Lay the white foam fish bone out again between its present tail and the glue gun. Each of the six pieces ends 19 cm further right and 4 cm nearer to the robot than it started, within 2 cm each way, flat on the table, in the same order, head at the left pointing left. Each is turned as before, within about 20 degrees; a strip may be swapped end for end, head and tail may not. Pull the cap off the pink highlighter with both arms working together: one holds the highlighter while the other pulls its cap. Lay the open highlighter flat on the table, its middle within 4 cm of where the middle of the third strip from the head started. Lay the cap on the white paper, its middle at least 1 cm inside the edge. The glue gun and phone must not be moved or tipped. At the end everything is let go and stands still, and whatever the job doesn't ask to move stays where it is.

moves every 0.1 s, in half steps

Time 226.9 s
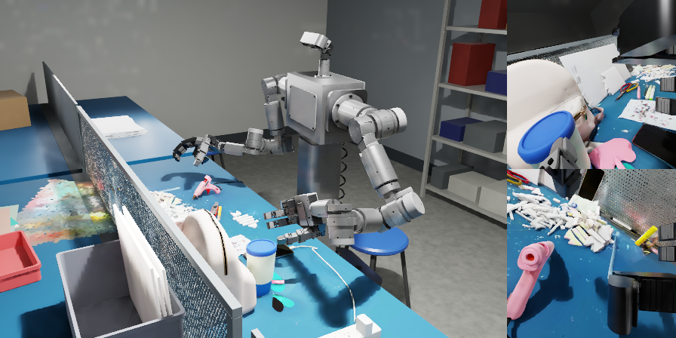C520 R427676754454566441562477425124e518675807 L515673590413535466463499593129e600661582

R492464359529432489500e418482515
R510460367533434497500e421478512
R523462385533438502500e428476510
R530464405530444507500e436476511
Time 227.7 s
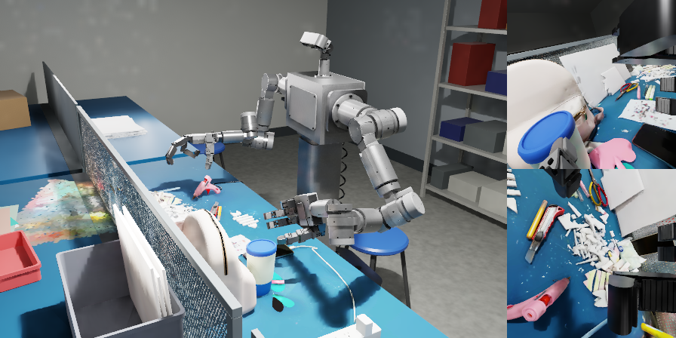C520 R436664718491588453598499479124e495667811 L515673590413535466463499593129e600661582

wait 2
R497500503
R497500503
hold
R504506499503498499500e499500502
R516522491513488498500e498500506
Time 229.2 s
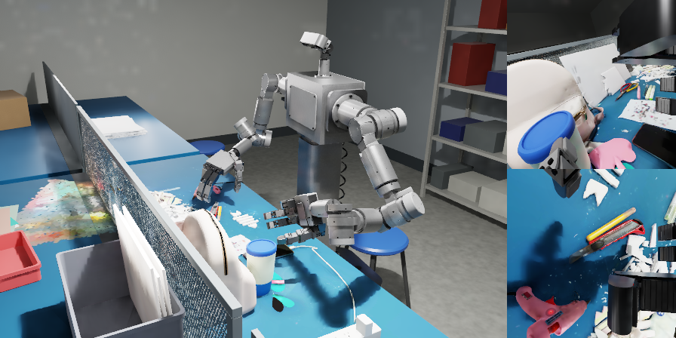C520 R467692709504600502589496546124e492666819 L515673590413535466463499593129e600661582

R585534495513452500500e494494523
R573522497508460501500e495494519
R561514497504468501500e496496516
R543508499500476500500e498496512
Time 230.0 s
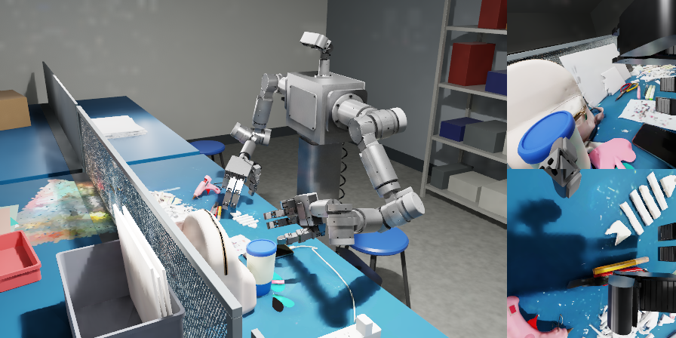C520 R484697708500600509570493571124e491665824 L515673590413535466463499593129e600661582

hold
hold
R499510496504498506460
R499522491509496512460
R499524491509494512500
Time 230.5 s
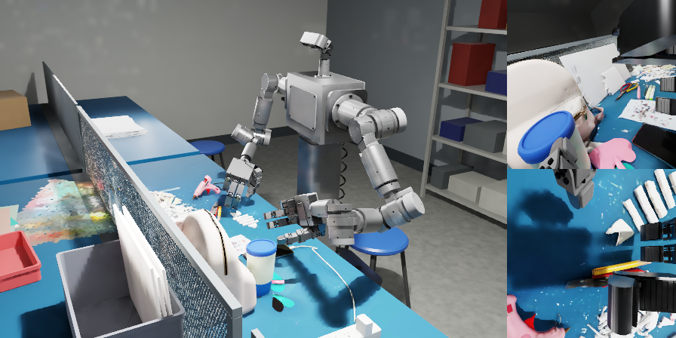C520 R484700707496599513569494572080e491665821 L515673590413535466463499593129e600661582

R497524490509494512493
R497526490510494512492
R497524490510494512500
R498518495504496506500e514510490
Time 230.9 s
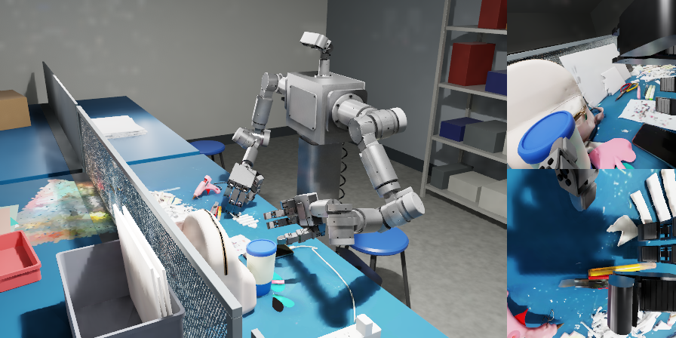C520 R483705705486597519566495575072e490665818 L515673590413535466463499593129e600661582

R498512499e521514501
R504512499
R500510500
R500506500
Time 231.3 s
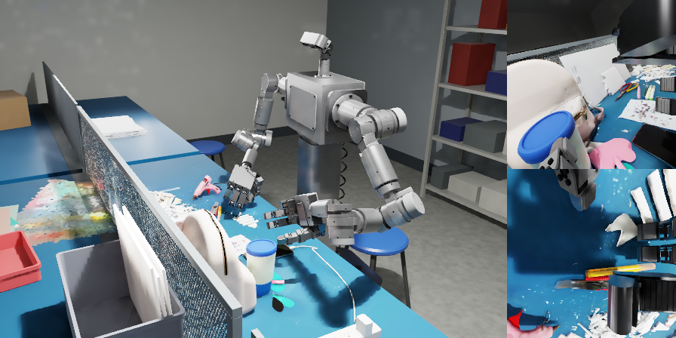C520 R483707705486597518565496575072e492666818 L515673590413535466463499593129e600661582

R500504500
R500504513
R499502525
R497502531
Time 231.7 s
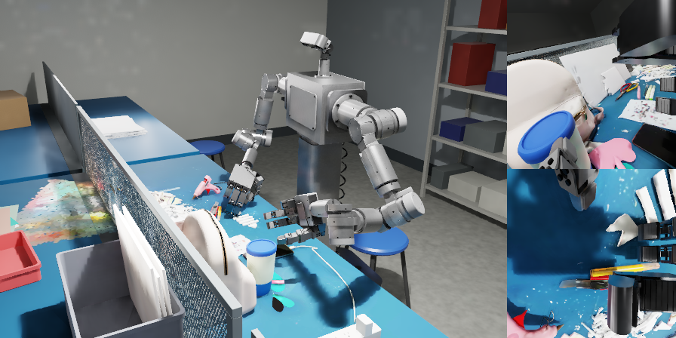C520 R483707708486597518565496576072e493666821 L515673590413535466463499593129e600661582

R497502531
R498504529
R497504531
R499502527
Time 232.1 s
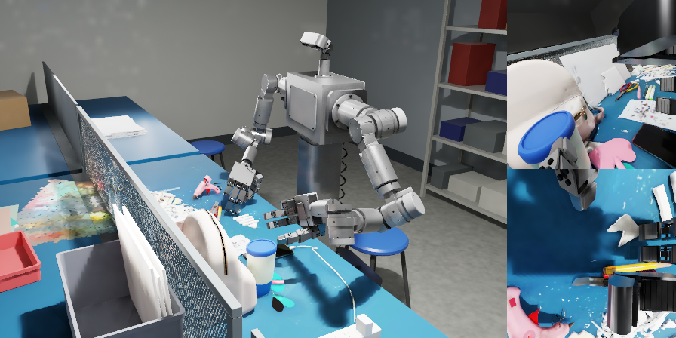C520 R482706713486597517565496576073e493665827 L515673590413535466463499593129e600661582

R499504527
R498504529
R497504531
R497504531
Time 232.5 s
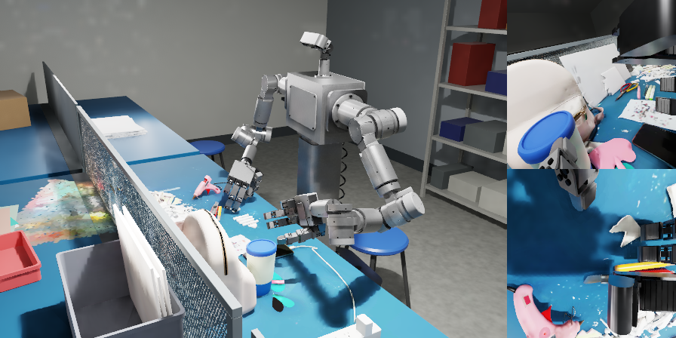C520 R482706719486597517565496576074e493664833 L515673590413535466463499593129e600661582

R497504531
R497504533
R498504529
R497504526
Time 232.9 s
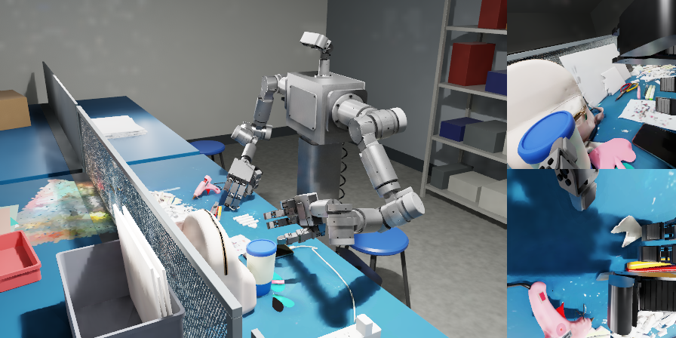C520 R481706724486597517566496575075e493662838 L515673590413535466463499593129e600661582

R498504529
R497504531
R497504533
R497504533
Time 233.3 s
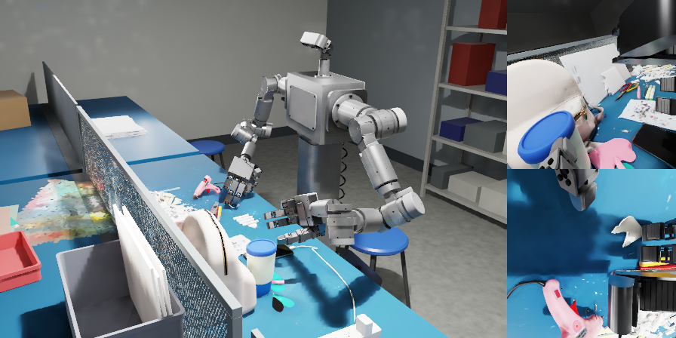C520 R481706730486597517566496575075e493660844 L515673590413535466463499593129e600661582

R497504531
R498506529
R498506529e492482523
R498504529e491480524
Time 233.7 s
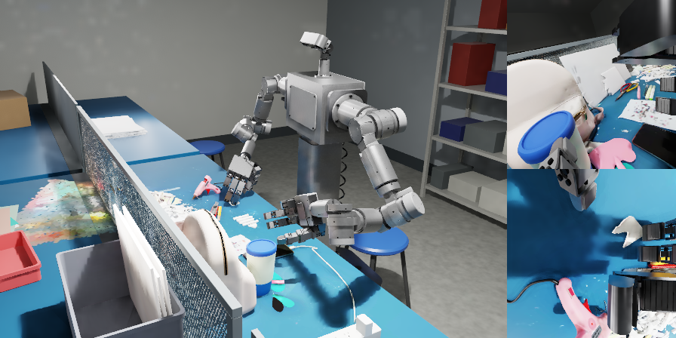C520 R481706736486598517566496575075e493657849 L515673590413535466463499593129e600661582

R495504532
R500500500
R500500500500500500500
R497498501
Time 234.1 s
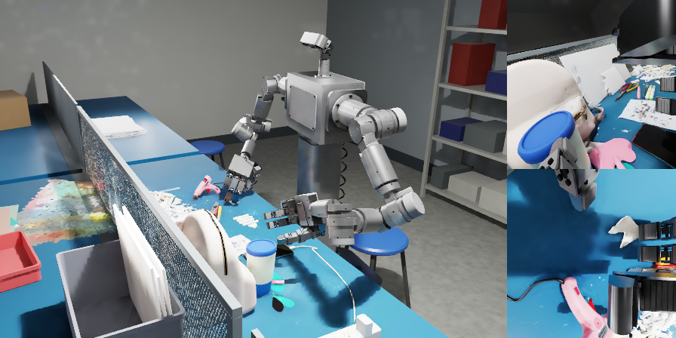C520 R481706737486597517565496576073e493656851 L515673590413535466463499593129e600661582

hold
hold
hold
R499502504
R498504506503502499500
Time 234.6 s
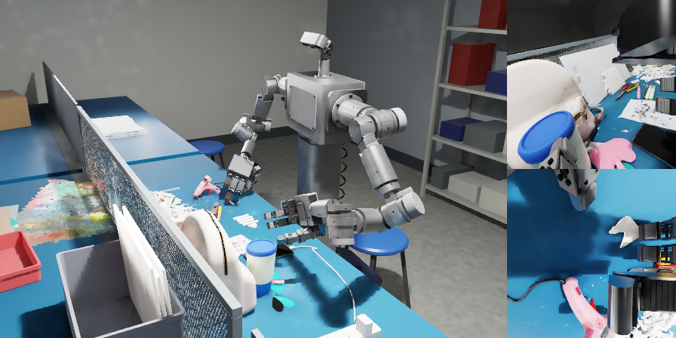C520 R481706738486597518566496575073e493655852 L515673590413535466463499593129e600661582

R496504516
R496502524
R495502530
R495502530
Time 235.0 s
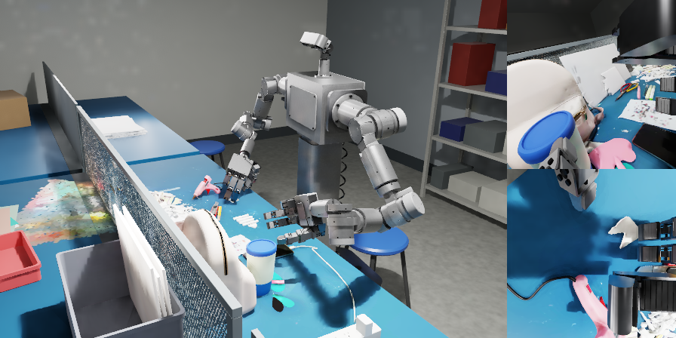C520 R480706742487598518566495575073e493653856 L515673590413535466463499593129e600661582

R495502530
R496502522
R496502522e492480516
R495500526e492476521
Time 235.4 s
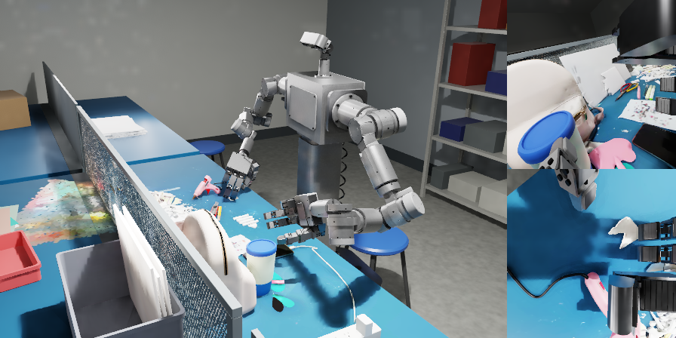C520 R479706748487598518566495575073e494649860 L515673590413535466463499593129e600661582

R491502531
R493502530
R496502528
R498502523
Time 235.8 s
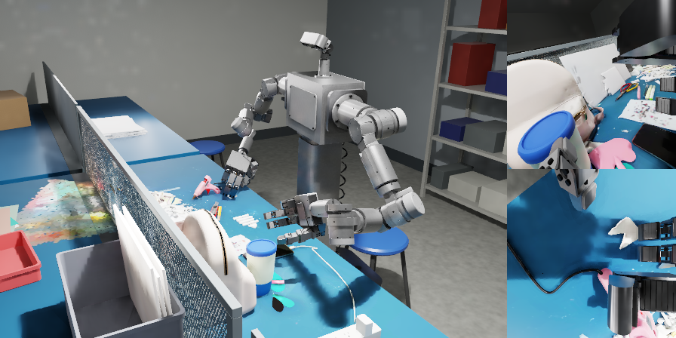C520 R478707753487597518566495575073e494645865 L515673590413535466463499593129e600661582

R498502512
R499502508
R498494506
R499486502
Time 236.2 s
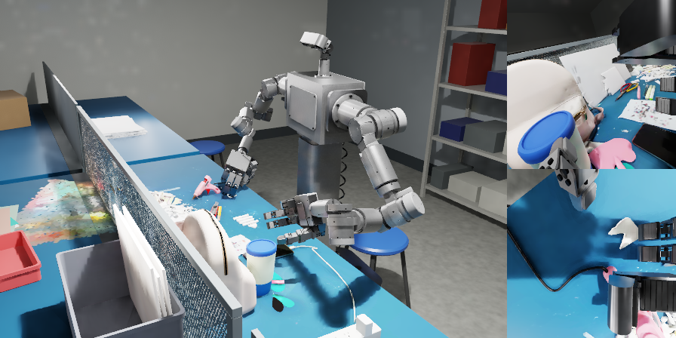C520 R477706755487597519566495575073e495644866 L515673590413535466463499593129e600661582

R499478497
R500474494
R501472492
R503472492
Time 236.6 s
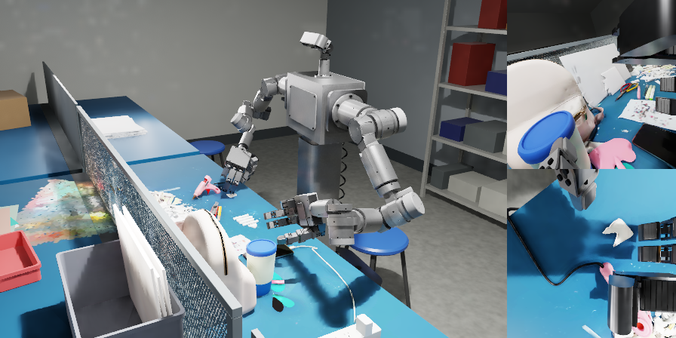C520 R478701754487597519566494575073e492642866 L515673590413535466463499593129e600661582

R500474494
R500474494
R500474494
R501486496
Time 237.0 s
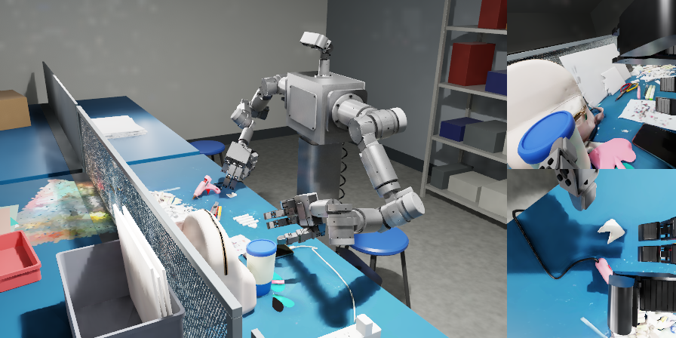C520 R478696753487597519566494575073e490640865 L515673590413535466463499593129e600661582

hold
hold
hold
R498502495e500506494
R494510481500504500500e501524481
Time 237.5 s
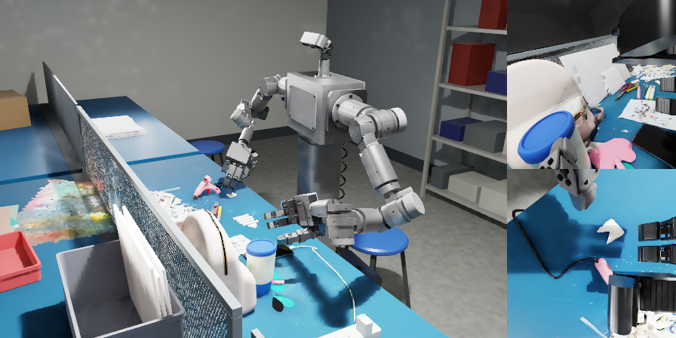C520 R478697752487597519567494574073e490642863 L515673590413535466463499593129e600661582

R495518460498506499500e504546461
R495522438498508499500e505564440
R500522419499508497500e507572417
R508516401e507574400
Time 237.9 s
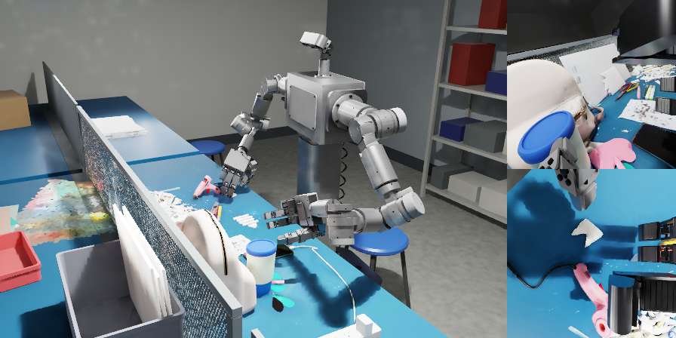C520 R477701738488597520570494571073e490654850 L515673590413535466463499593129e600661582

R520506386e506566385
R529494379499498497500e503554374
R534482378499496497500e504538372
R537472386498494499500e506524379
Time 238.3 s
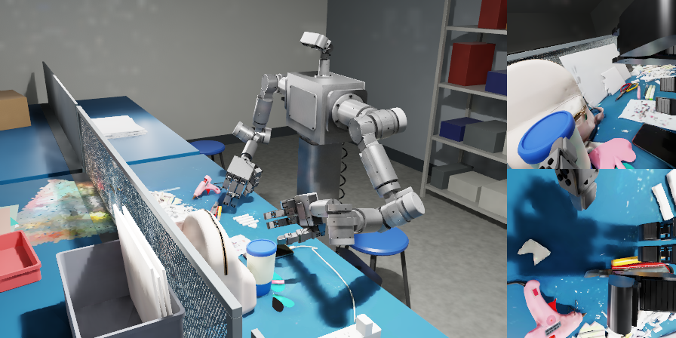C520 R483700714489597520569493572073e491664825 L515673590413535466463499593129e600661582

R536468402499492502500e504512395
R529470426501494503500e504504418
R520480456e503500450
R508492484e502500484
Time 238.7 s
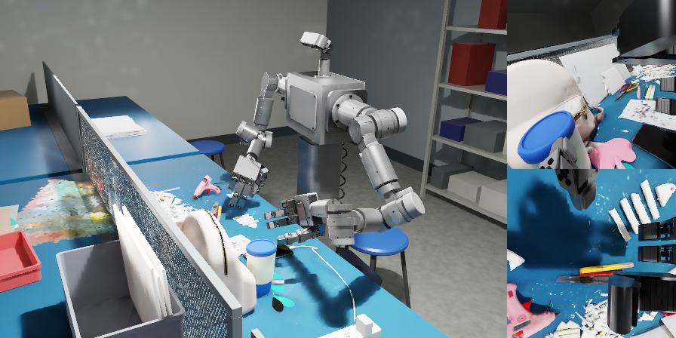C520 R488695701487597520566494575073e492666810 L515673590413535466463499593129e600661582

hold
hold
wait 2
R500512500
R500524500
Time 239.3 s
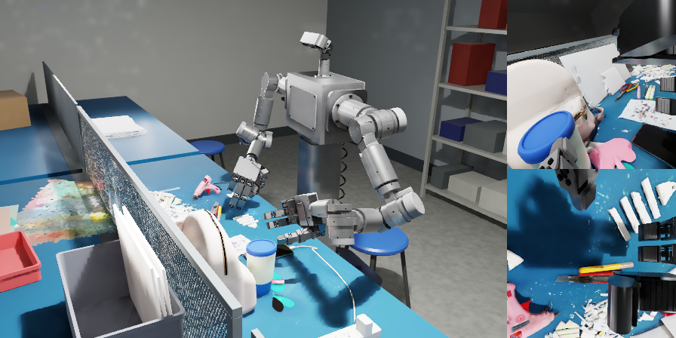C520 R488697700486597520566494575073e493666810 L515673590413535466463499593129e600661582

R500526500
R500528500e533518510
R500528500e535520509
R504528499
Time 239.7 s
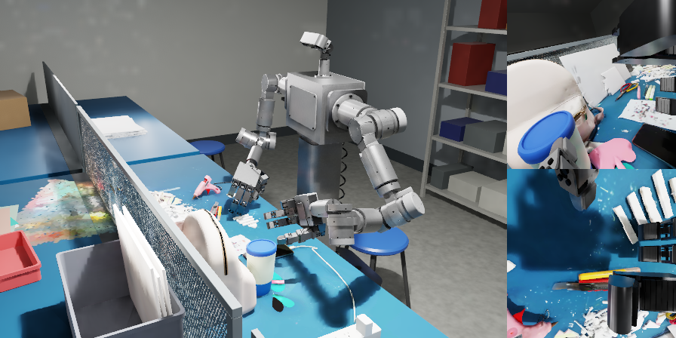C520 R488703701486597520566494575073e498669811 L515673590413535466463499593129e600661582

R500520500
R500514500
R500512500
R500510500
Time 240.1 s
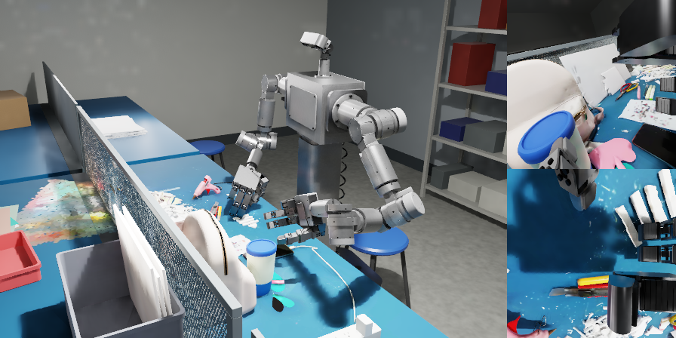C520 R488706700486597519566494575073e499669812 L515673590413535466463499593129e600661582

R500510500e516506504
R500508500e516506504
R502504501
R500502513
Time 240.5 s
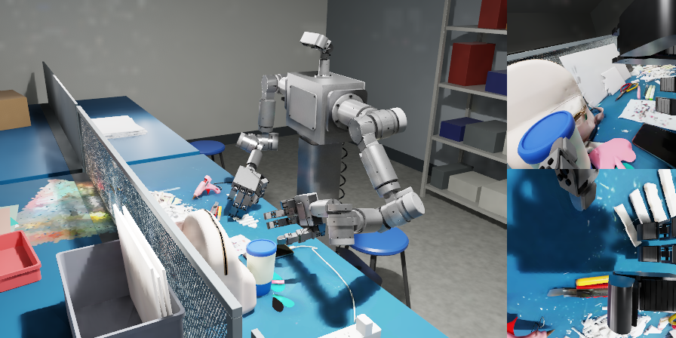C520 R487706700486597519566495575072e501670813 L515673590413535466463499593129e600661582

R497502525
R498502529
R497502531
R495502530
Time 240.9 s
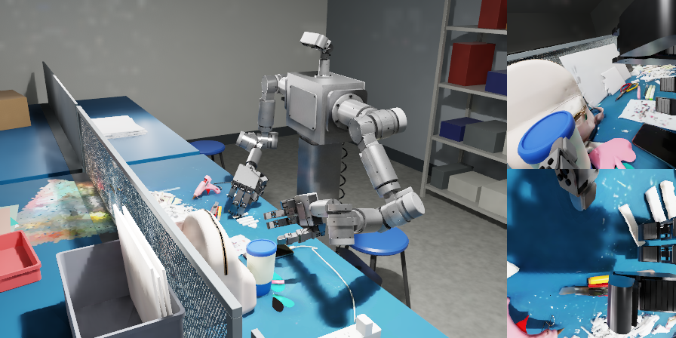C520 R487706706486597519566495575073e500670818 L515673590413535466463499593129e600661582

R496502528
R498502529
R497502531
R498502518
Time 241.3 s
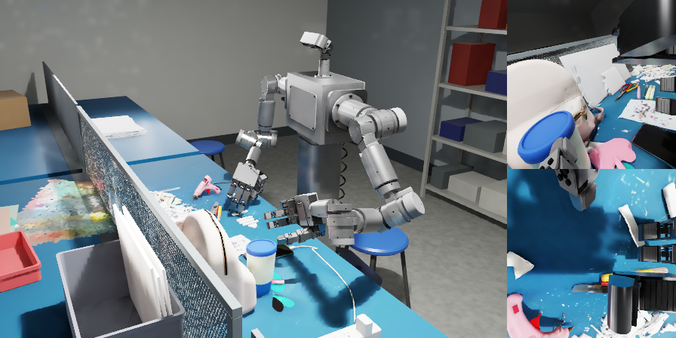C520 R486706712486597519566495575073e500669824 L515673590413535466463499593129e600661582

R498502518
R497502525
R498502529
R497502531e486486533
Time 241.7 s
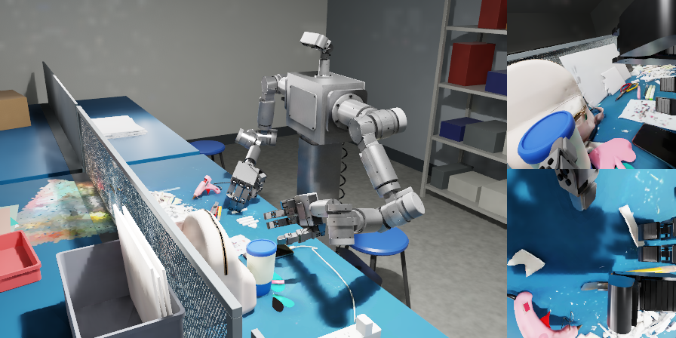C520 R486706717487597519566495575073e499668829 L515673590413535466463499593129e600661582

R495502530e484484532
R493502530
R496502528
R498502529
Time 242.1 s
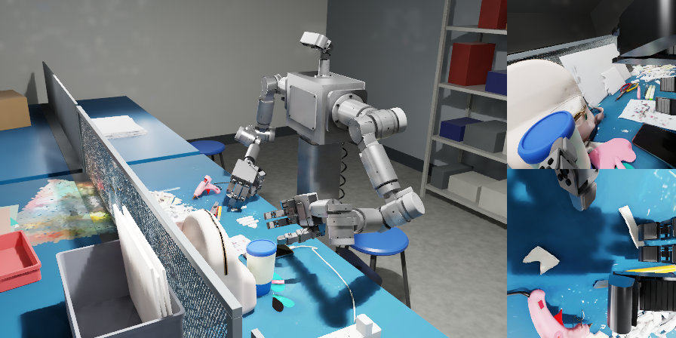C520 R485707723486597519566495575073e498666835 L515673590413535466463499593129e600661582

R499500519
R498500518
R495502526e490484528
R496502528e488482532
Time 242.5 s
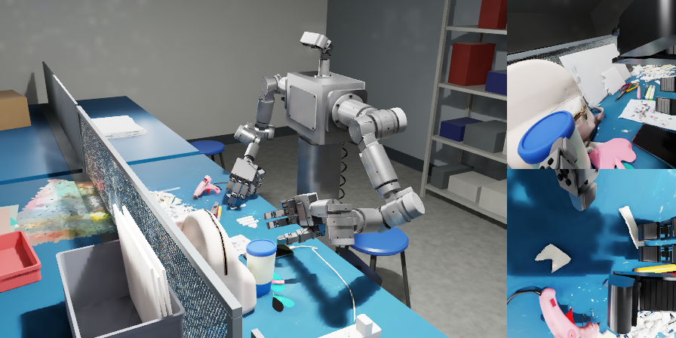C520 R484707727487597519567495574073e497664840 L515673590413535466463499593129e600661582

R495502530
R497500531
R497500531
R496502528
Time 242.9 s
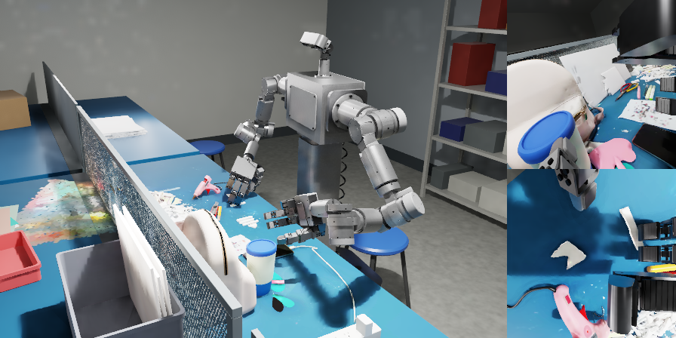C520 R484707733487597519566494575073e496661846 L515673590413535466463499593129e600661582

R496502528
R498502518
R499502521
R497500525e492478527
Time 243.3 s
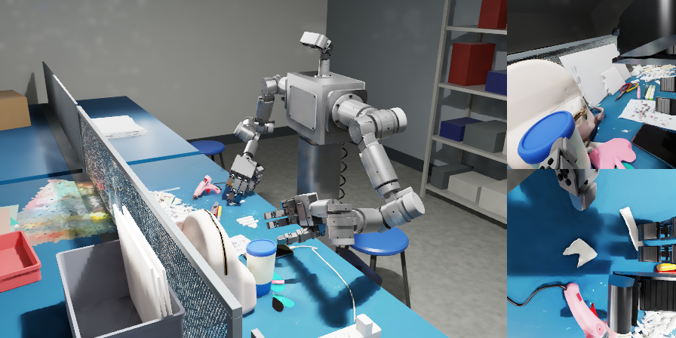C520 R483707738487597519566494575073e497658851 L515673590413535466463499593129e600661582

R498502529e492476529
R495500530
R495500530
R495502530
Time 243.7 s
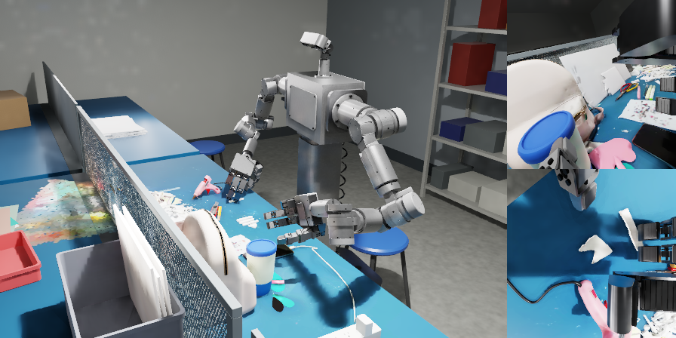C520 R483707744487597519566494575073e496654857 L515673590413535466463499593129e600661582

R498502529
R498502529
R498502518
R498500510
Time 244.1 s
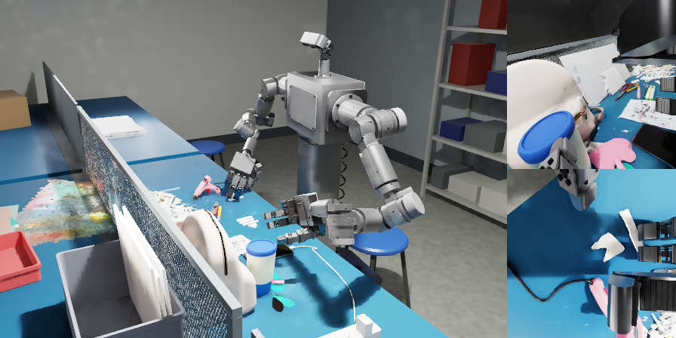C520 R482707749487597519566494575073e497651861 L515673590413535466463499593129e600661582

R499500508
R501494504
R500486500
R499478497e483488500
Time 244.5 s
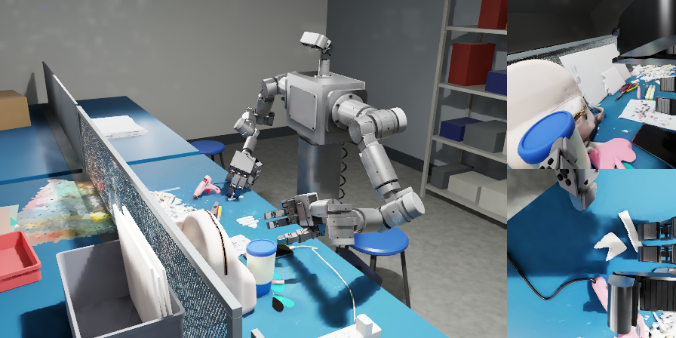C520 R482705749487597520567494574073e496650862 L515673590413535466463499593129e600661582

R500474494
R500472494
R500472494
R500474494
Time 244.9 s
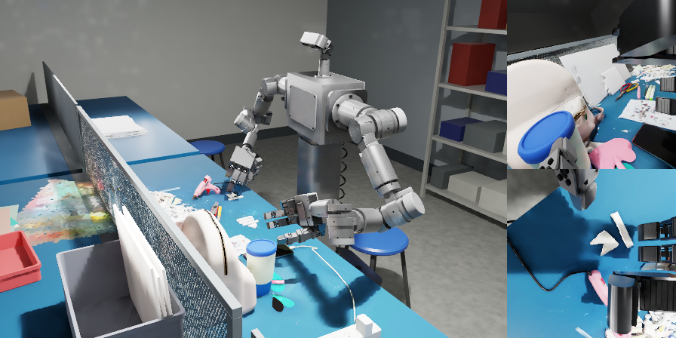C520 R482700748487597520567494574073e493648861 L515673590413535466463499593129e600661582

R501474492
R502476494
R501486496
hold
